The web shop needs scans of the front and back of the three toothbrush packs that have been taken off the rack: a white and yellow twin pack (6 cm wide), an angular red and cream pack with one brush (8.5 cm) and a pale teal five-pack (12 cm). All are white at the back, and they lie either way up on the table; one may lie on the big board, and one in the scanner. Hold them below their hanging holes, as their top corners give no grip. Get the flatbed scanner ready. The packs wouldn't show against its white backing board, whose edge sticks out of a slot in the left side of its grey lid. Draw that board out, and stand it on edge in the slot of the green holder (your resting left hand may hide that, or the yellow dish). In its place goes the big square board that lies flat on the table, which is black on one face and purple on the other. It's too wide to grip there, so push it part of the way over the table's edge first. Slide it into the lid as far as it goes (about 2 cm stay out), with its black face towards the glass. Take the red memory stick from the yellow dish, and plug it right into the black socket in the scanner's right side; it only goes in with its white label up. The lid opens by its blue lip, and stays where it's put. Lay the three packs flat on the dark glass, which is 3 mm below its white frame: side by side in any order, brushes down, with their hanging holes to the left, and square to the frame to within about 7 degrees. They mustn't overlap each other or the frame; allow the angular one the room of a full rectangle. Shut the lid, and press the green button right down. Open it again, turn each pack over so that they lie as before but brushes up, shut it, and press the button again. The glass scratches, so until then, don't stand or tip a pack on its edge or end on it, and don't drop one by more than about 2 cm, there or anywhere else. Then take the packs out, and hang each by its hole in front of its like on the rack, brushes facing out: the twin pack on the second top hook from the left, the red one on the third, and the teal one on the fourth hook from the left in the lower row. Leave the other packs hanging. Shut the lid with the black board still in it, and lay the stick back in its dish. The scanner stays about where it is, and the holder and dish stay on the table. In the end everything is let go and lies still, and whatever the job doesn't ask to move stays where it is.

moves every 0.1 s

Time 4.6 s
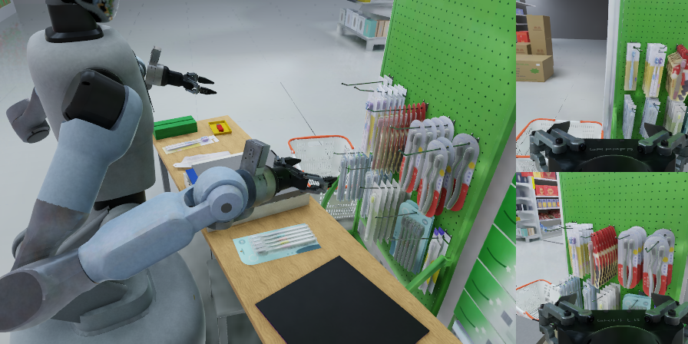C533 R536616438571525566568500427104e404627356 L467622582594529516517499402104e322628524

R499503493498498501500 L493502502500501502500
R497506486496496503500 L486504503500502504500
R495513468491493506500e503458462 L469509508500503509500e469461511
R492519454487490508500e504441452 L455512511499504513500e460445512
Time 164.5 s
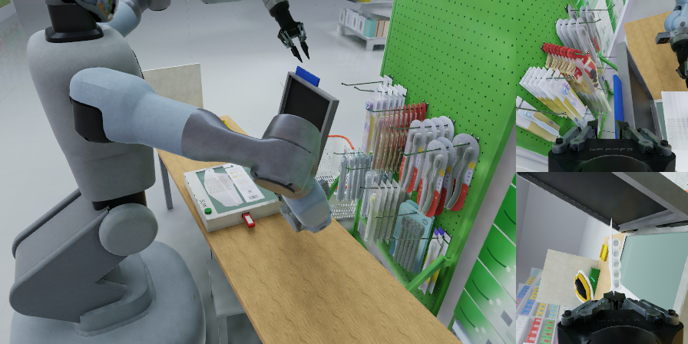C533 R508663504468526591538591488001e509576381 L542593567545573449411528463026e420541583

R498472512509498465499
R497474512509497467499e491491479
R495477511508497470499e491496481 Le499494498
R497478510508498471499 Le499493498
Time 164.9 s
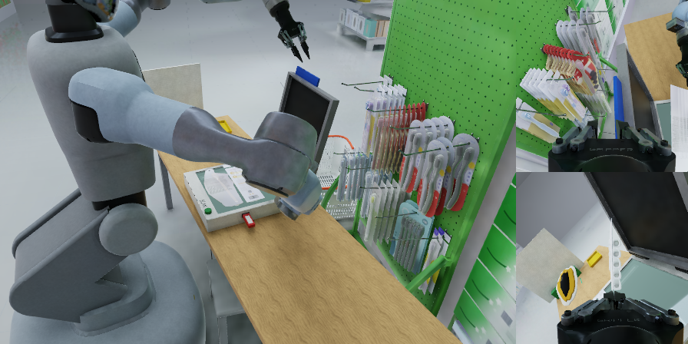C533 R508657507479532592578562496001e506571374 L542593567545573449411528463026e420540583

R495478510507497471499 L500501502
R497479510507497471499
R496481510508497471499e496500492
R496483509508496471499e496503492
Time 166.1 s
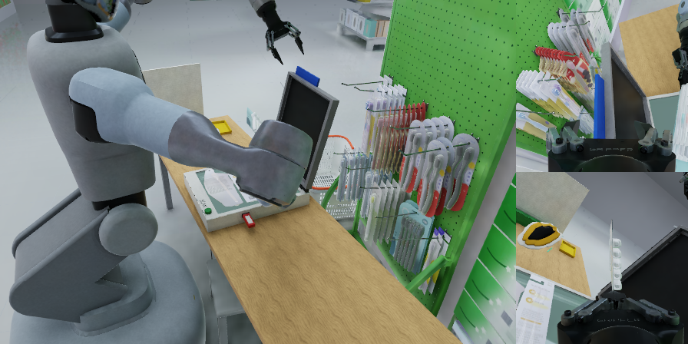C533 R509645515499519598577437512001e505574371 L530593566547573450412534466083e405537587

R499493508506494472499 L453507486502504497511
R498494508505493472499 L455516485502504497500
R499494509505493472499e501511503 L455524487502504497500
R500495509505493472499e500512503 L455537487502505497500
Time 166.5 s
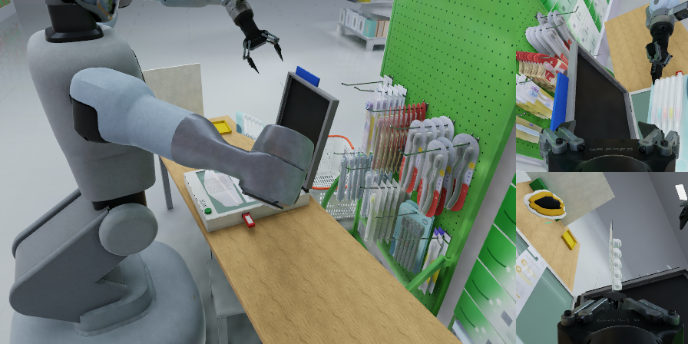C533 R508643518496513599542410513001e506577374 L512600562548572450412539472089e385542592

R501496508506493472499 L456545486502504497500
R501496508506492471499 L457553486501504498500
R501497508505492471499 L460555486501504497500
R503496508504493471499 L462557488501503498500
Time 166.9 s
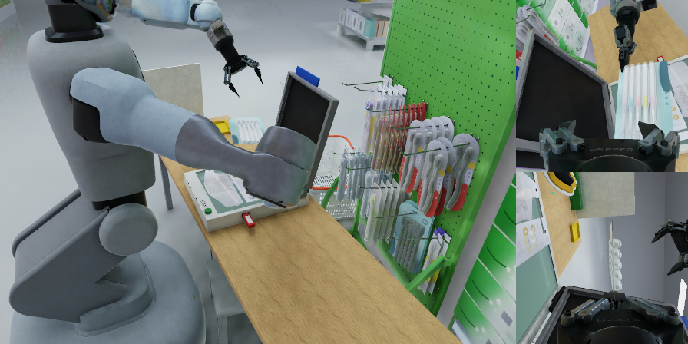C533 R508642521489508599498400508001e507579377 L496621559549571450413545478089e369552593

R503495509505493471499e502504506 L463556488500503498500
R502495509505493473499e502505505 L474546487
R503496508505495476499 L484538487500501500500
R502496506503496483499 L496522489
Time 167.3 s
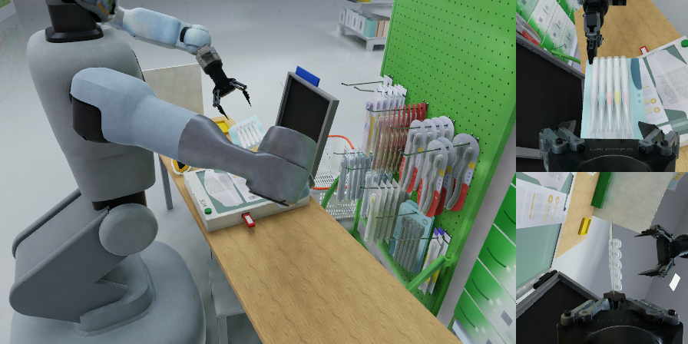C533 R508642523483508598463407501001e508580379 L488637556550571450414547480089e362558593

R502496505502497489499 L501514492
R502496503501499495499 L503506496
R502497502 L500503498
R501497502
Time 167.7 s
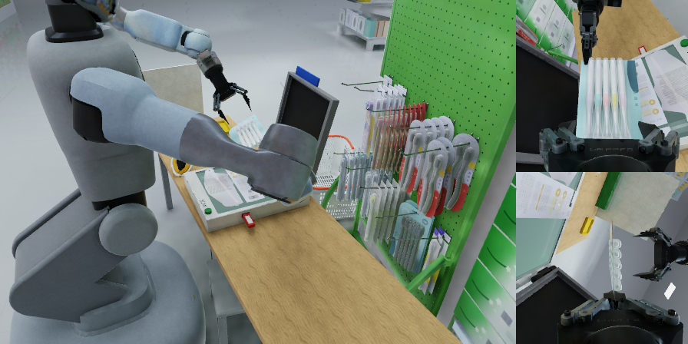C533 R508641524481508598455411499001e509579380 L488640553549571449414546480089e364558593

R501497502
R501497502
R501497502
R501497502
R500498502
R500498501
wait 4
L507508495499500500500
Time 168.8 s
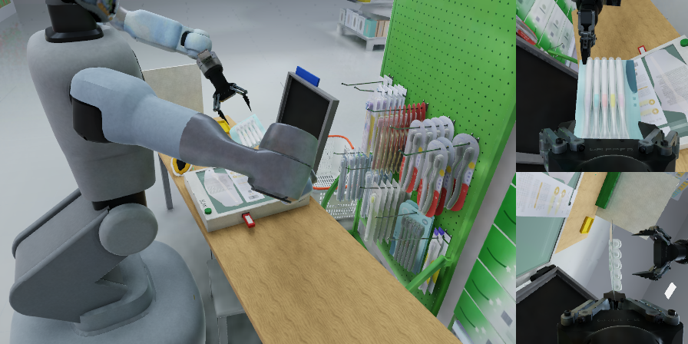C533 R508641524481508598455411499001e509579380 L489641553550570449414547480089e365558593

L515517489498499499500
L513519487
L509518488
L507512492
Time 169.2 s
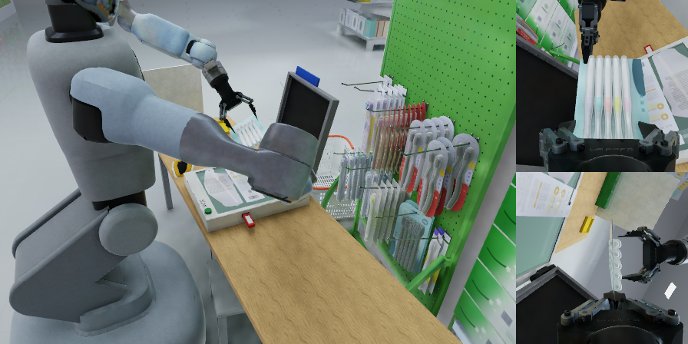C533 R508641524481508598455411499001e509579380 L494647548551569449414547479089e372557594

L504509494
L503506498
L502504498
L502502499
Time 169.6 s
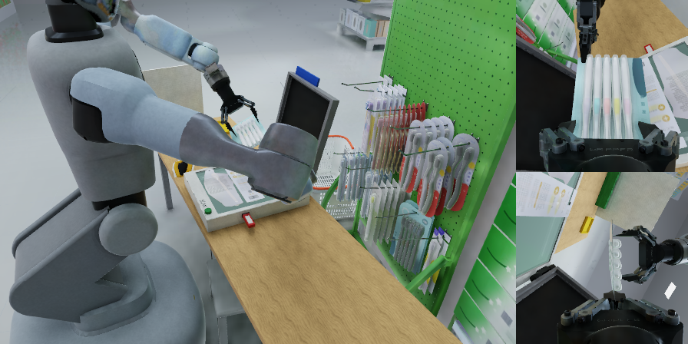C533 R508641524481508598455411499001e509579380 L495649547551569449414547479089e375556595

L501501499
L501501500500500500460
L501501500500500500460
L500500500500500501460
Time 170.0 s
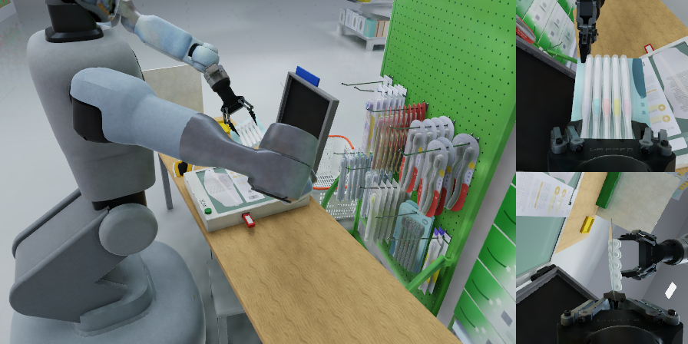C533 R509641524481508598455411499002e509579380 L495649547550569449414547479070e375556595

L500500500500500500460
L501500500500500500460
L501500501500500500460
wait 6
R500500500500500500515
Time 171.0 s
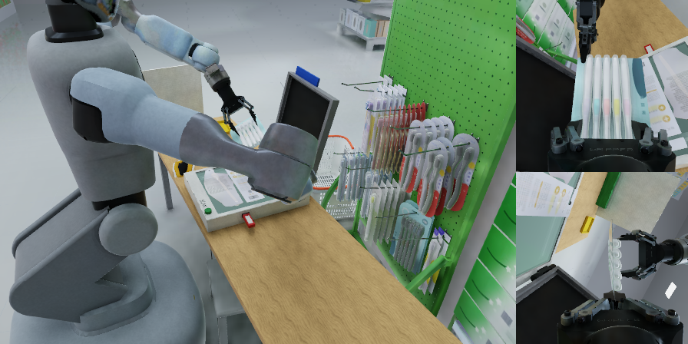C533 R509641524481508598455411499002e509579380 L495649547550569448414547479070e375556595

R500500500500500500515
R500501500500500500512
R501503500
R501503500
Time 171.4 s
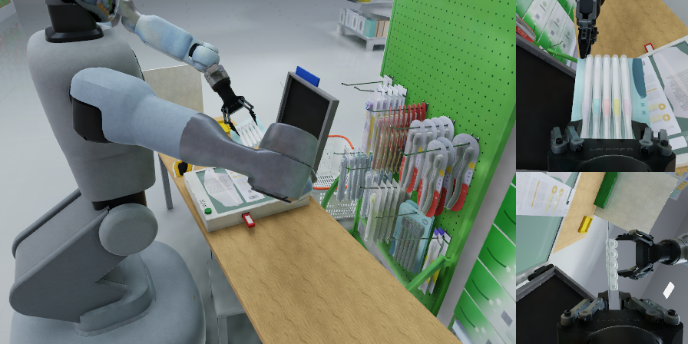C533 R508640524481508598455411498015e508579380 L495650547550570449414547479070e375556595

R501503500
R501503500
R502502495
R502501490
R505500476
R506498467
R509498463
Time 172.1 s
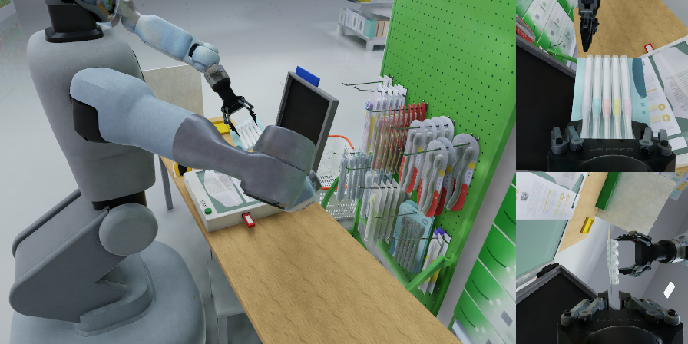C533 R510640514481508598455411498015e506577373 L495650547550570449414547479070e376556595

R507497464
R505497474 L504504496500499503490
R503498484e491501485 L507509493500498506490
R500498493e494503492 L515520485499496513490
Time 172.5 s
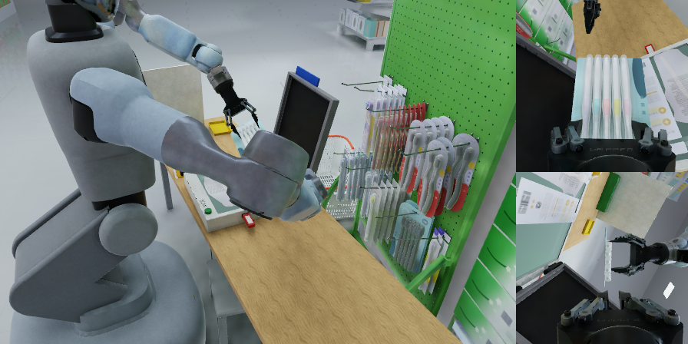C533 R512639505481508598455411498015e502575366 L497651545548571449413543477070e379555595

R501500497 L522529481498493519490
L529536475498493523490
L531540475498491525490
L523537484499493519490
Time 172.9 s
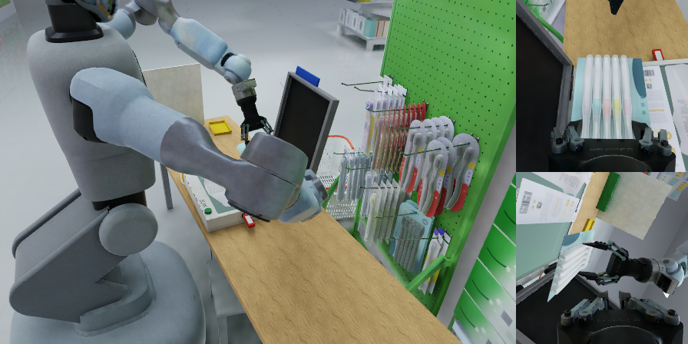C533 R512639505481508598455411499015e501576366 L506665535529582451407512465070e409554591

L514533493499495513490
L500530506500497508490
L493525510
L492515509
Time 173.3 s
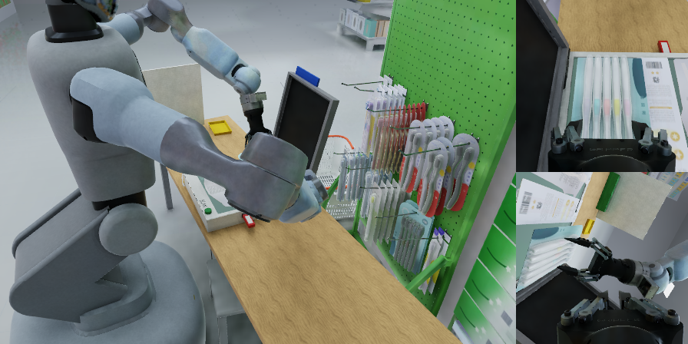C533 R512639505481508598455411499015e501576366 L508676534520585451407501462070e420559587

L496506505
L501501502
L501500502
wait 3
L505503497
L510505492
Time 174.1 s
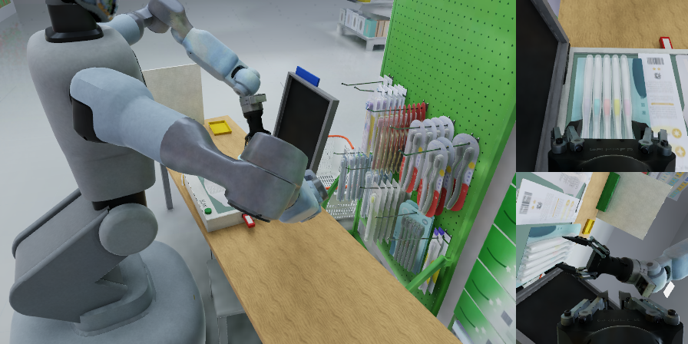C533 R512639505481508598455411499015e501576366 L508678534520585452408500462070e421560587

L512506488499501500490
L512507489
L506507495
L502507498
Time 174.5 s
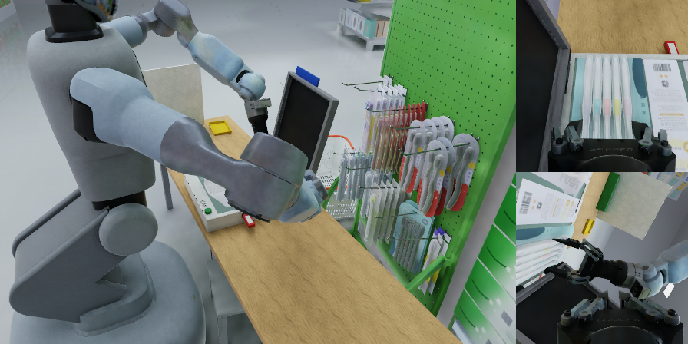C533 R512639505481508598455411499015e501576366 L511680530520585451407500463070e425562585

L501508500
L500511500
L499508500
L499505500
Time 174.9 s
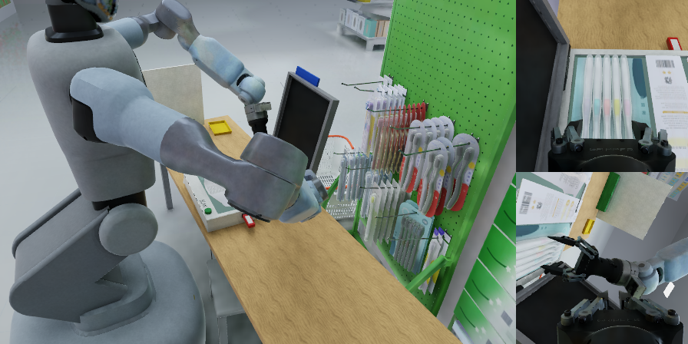C533 R512639505481508598455411499015e501576366 L512684530520585451407500462070e426564585

L500502500
hold
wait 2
L500501500500500500517
L500501500500500500517
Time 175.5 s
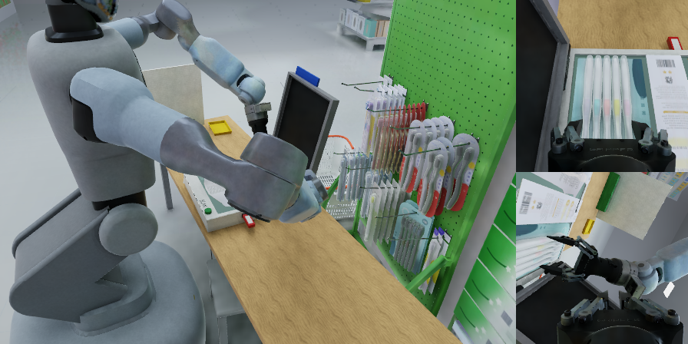C533 R512639505481508598455411499015e501576366 L512684530520585451407500462076e426564585

L500501500500500500514
L500501500500500500505
hold
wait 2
L499487502
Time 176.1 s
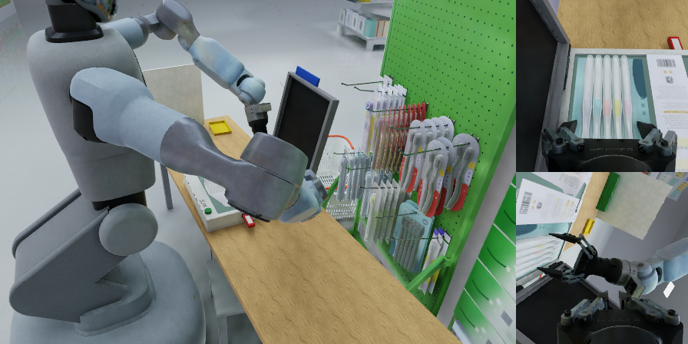C533 R512639505481508598455411499015e501576366 L512684530520585451407500463086e426563585

L499475503
L498467504
L495466502
L481473496
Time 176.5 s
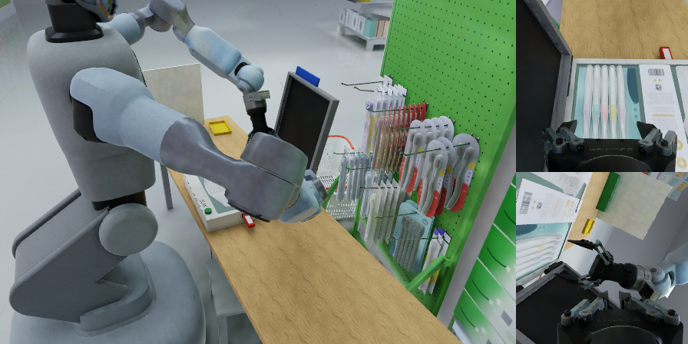C533 R512639505481508598455411499015e501576366 L510673531520585451407500462086e420558587

L468481491
L452489484500500500484
L444491481500500500484
L456501481500501501489
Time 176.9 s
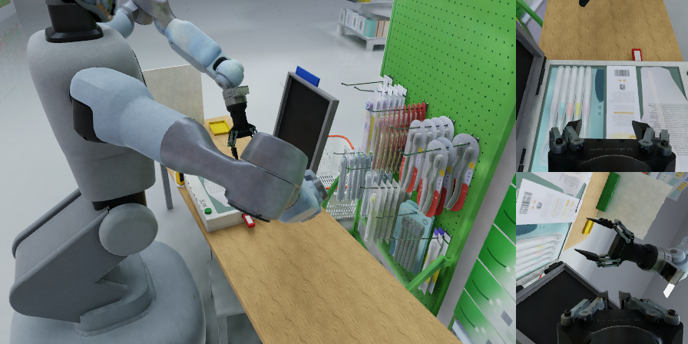C533 R512639505481508598455411499015e501576366 L492669527521585451408501462072e407554592

L474510485
L490512493
L495512497
L499506499
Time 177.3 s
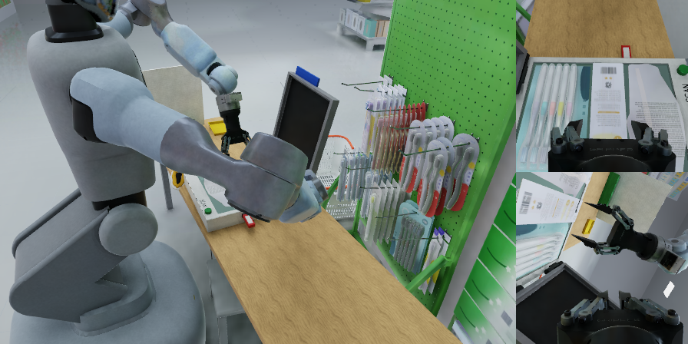C533 R512639505481508598455411499015e501576366 L488673524520585451407501462071e405555592

L499502500
hold
hold
L500511496
L500521493499499500500
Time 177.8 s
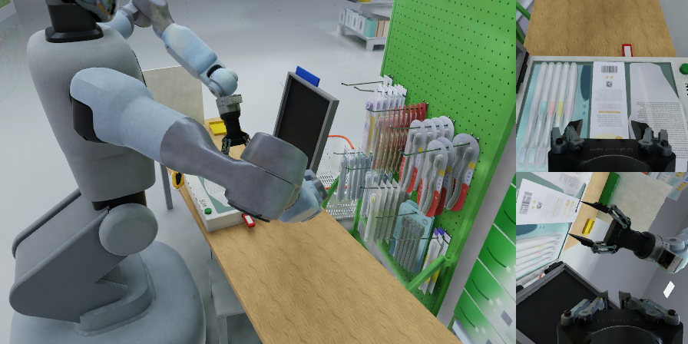C533 R512639505481508598455411499015e501576366 L488676523521585451408501462071e407556592

L499520493
L499514497
L501509498
L500507499
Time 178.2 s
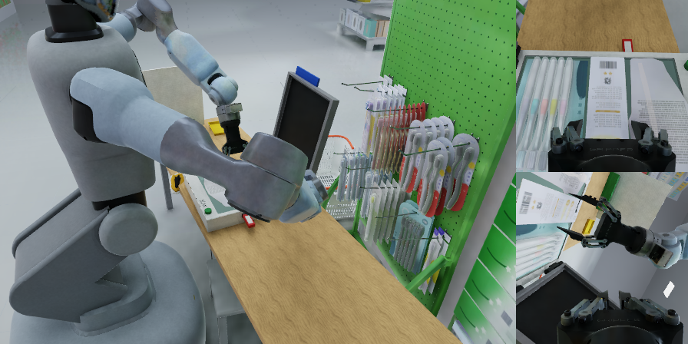C533 R512639505481508598455411499015e501576366 L488681522521585451408500462071e409559591

L500507499
L501507499
L500505499
L500503499
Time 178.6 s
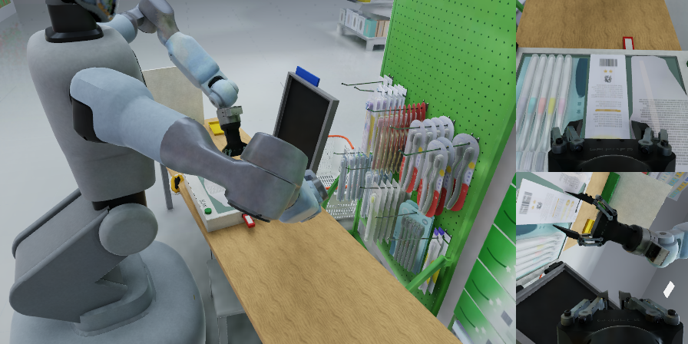C533 R512639505481508598455411499015e501576366 L488683521521585451408500461071e411561591

L500502500500500500460
L500501500500500500460
L500500500500500500460
L500500500500500500460
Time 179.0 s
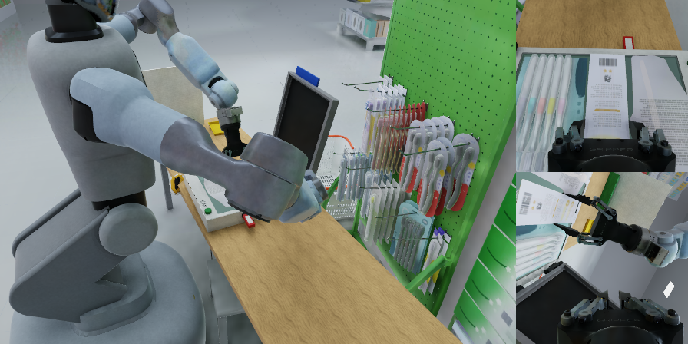C533 R512639505481508598455411499015e501576366 L488684521521585451408500462062e411561591

L500500500500500500460
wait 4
R502499492 L500487500
R503499484 L500474500
R508497466 L499465498498499501490
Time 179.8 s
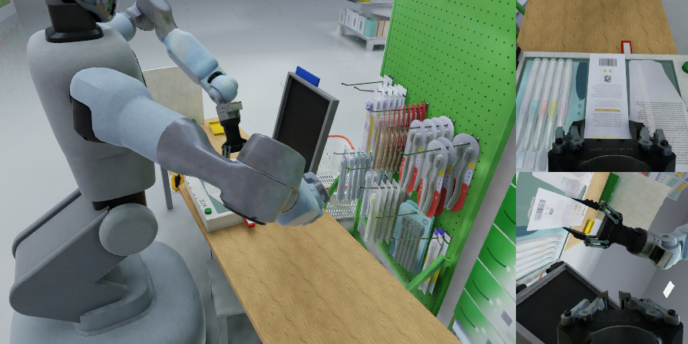C533 R513638499481508598455411498015e498575362 L488678521520585451408499461062e408558592

R510496451 L498464496496499501490
R507499445501501499500 L493469491491497505490
R500501447503501498500 L488472486485494509490
R482508457507501497500e477507478 L484475484481492511490
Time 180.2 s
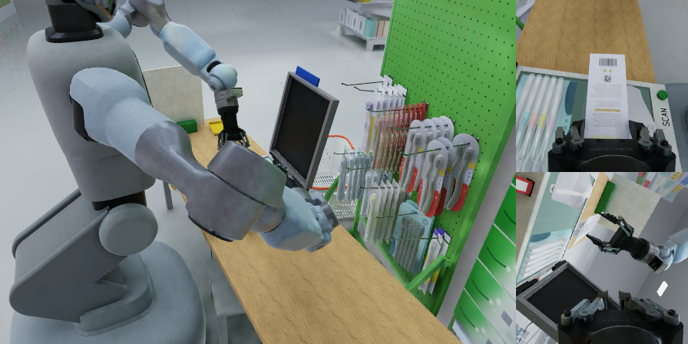C533 R513637478481504598452412494015e489573352 L483665516515577438411483457062e403556593

R467515466511502496500e483513486 L482476483479491512490
R448521476514501497529 L480478481478491513490
R440524481515500496529 L481478480478492513490
R437525486514500496520 L480478481478492513490
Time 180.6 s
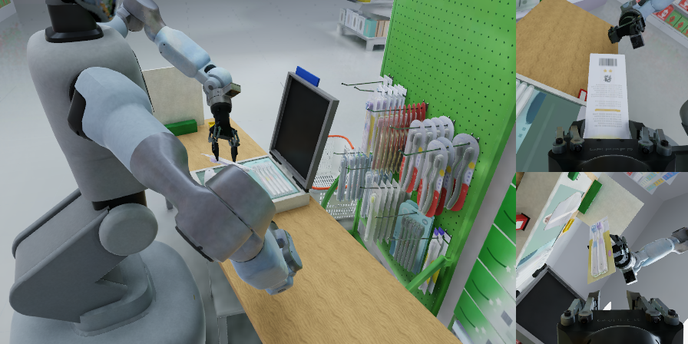C533 R492644469482484597445420477041e487580350 L475655507511556418423453457062e396560595

R442524488513500496506 L480478481477491514490
R457513507509500498500e498533508 L481480482479492513490
R472504525505500499500e496527506 L482484484482493511490
R486491536504501499500 L487488488488496508490
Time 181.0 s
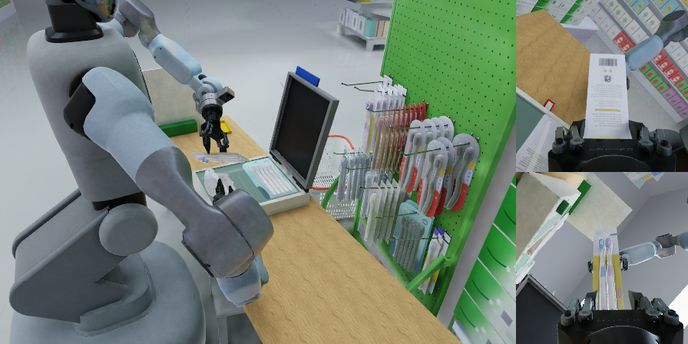C533 R478649472482475595442425469044e487591353 L469648500513535407436432465062e392565595

R488489538 L490493492492498505490
R493489528 L496495496496499502490
R495491519e497508501 L498498499
R498497509e495506497 L500498500
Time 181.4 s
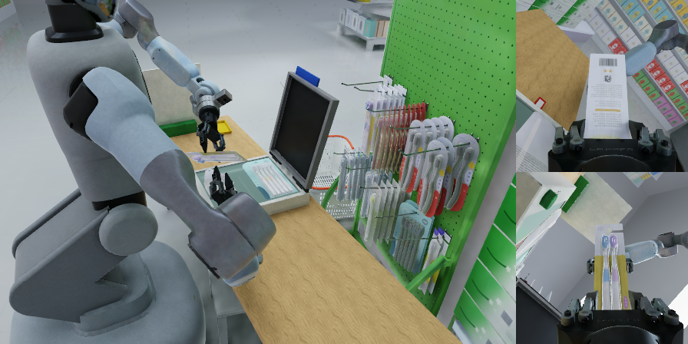C533 R474645484482473595442425468044e488595356 L466646499513530406440427468062e391566596

R500498503 L500498500
L500498500
L500498500
L500498500
L499498499
L500499499
L500499500
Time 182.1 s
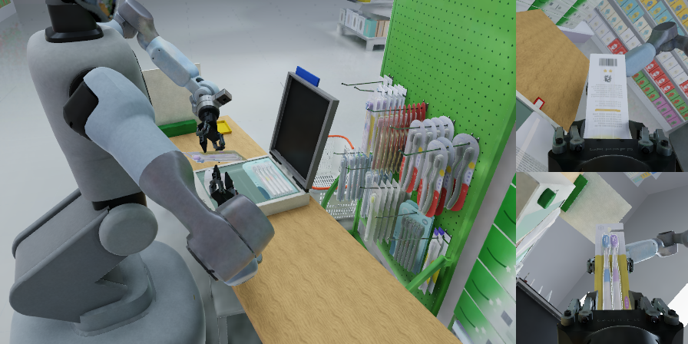C533 R474645484482473595442425468044e488595356 L466646498513530405440427469062e390566596

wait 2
R497498512
R494496523
R493492525
R495493521e498511503
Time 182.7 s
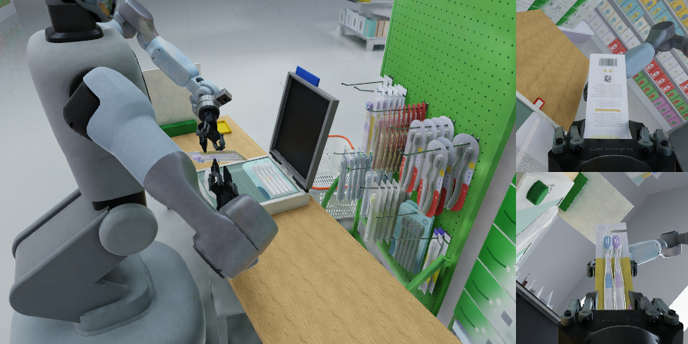C533 R473644492482474595442425468044e489598359 L466646498513530405440427468062e390566596

R496495515e494510499
R497496510
R498498506
R498498504
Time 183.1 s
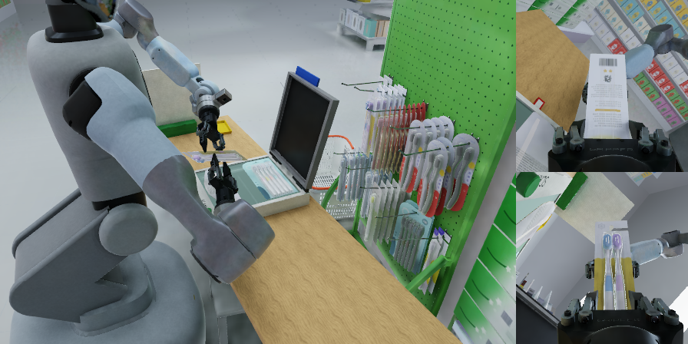C533 R472643496482473595442425468044e488600359 L466646498513530405440427468062e390566596

R498499503
R499499502e494505496
R499499502500500499460e493505496
R501499500500501499460
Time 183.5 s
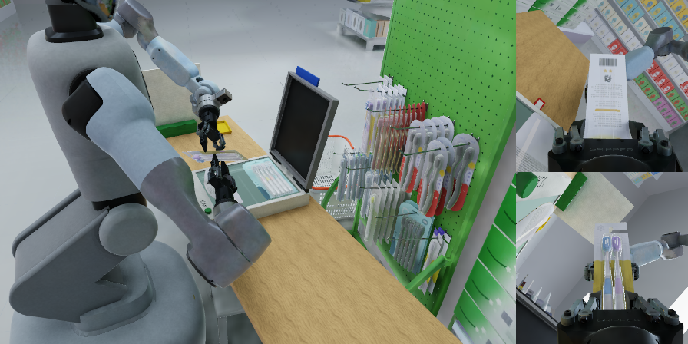C533 R471643497481474595441426468029e487602359 L466646499514530405440427468062e390566596

R501499500500500500467
R501500500500500500475
R501500500500500500475
R501500500500500500475
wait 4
L500500499500500500515
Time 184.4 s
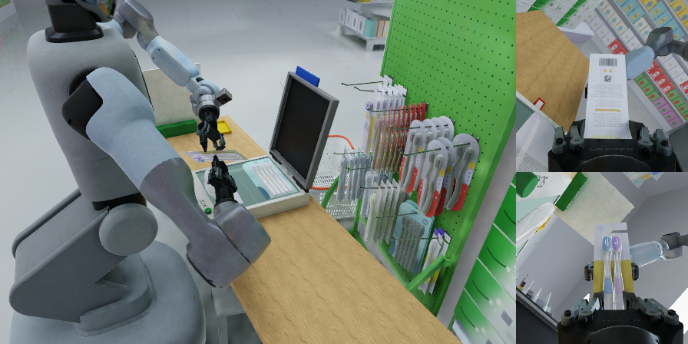C533 R471643496481474595442426468026e487602358 L466646499513530405440427468063e390566596

L500500499500500500515
L500500500500500500513
hold
L501501502
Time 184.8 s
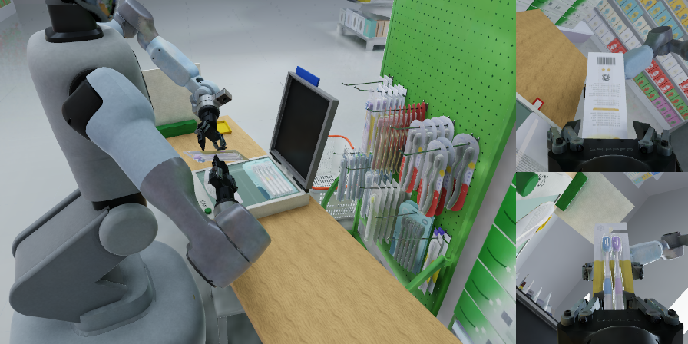C533 R472643497481474595441426468026e487602358 L466646498513530405440427469076e390566596

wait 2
L500499507
L499497512
L498492525
L496489535
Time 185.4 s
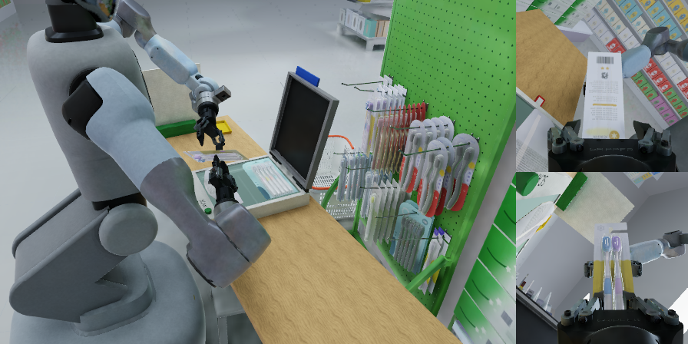C533 R472643497481474595441426468026e486602358 L464644504512529405440426469076e386565596

Re494504496 L497489546503498499500
Re493505496 L496490550505497498500
R503499494501502504490 L495496554513493494500
R505498489502504507490 L494504556521491491500
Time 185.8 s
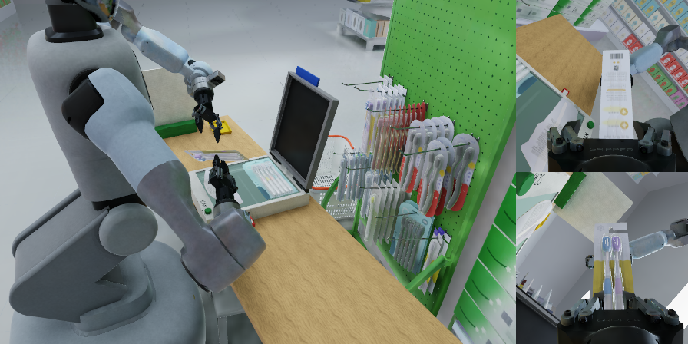C533 R473642495484472595443424468026e484603357 L462643526520542412438435455076e371563594

R509497480503506513490 L493503555524490488500
R513494474505508518490 L494503555525489487500
R513498477502509522490e480500483 L493502555525489487500
R512501483498508525490e481497482 L494502554526490488500
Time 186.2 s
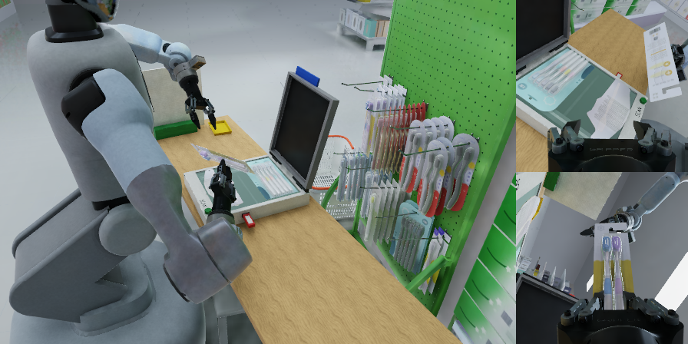C533 R478641486504467594463412471026e479602352 L458648551540567437439468427076e343569586

R511503491495508530490 L495501551524490488500
R511506497492507532490 L495501546522491489500
R506505502491505530490 L496500532515494492500
R505505504491504527490 L499498518509496494500
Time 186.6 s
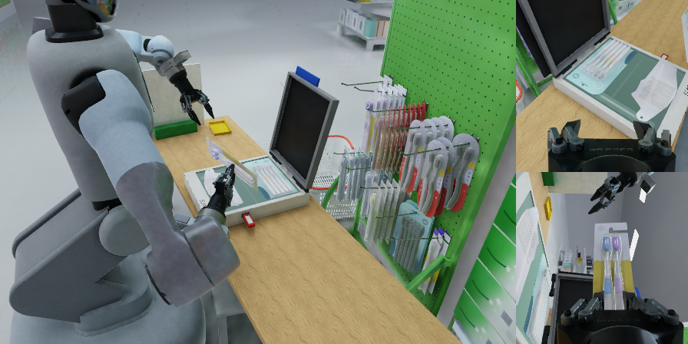C533 R484645485524483596497402483026e475597346 L456650567554574461445496417076e329577576

R503505507489503526490 L500499508504498497500
R504506509487503526490
R506503512486502527490
R504503515485501527490
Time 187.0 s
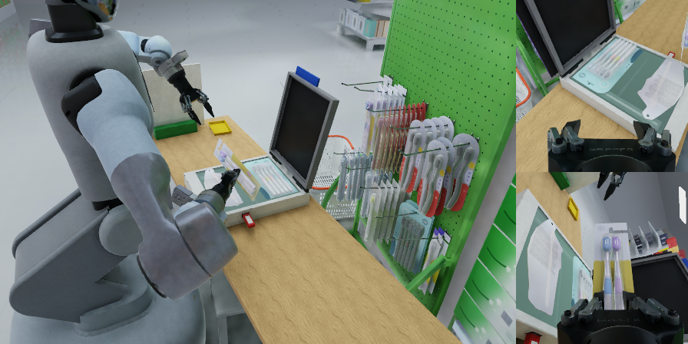C533 R487652488530519593542410505026e475589343 L456650569557574465447500415076e327578574

R505503518483500526490
R504505520482500527490
R506503523483500524490e512516514
R505504526484500523490e518528524
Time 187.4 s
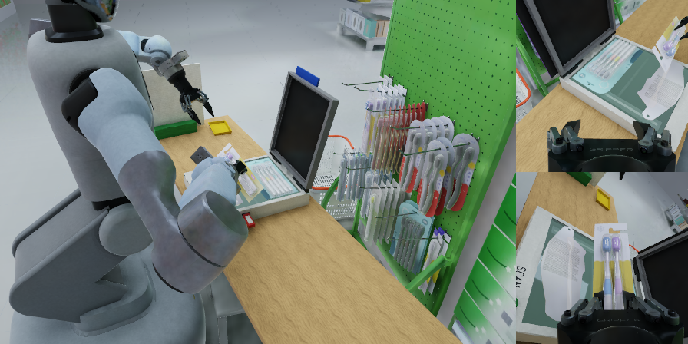C533 R488658495515554583575439527026e480591348 L457650569557574464447500416076e327578574

R507508527485501523490
R510510528485501521490
R510514531483501520490 Le501494501
R510516534483501521490 Le501494502
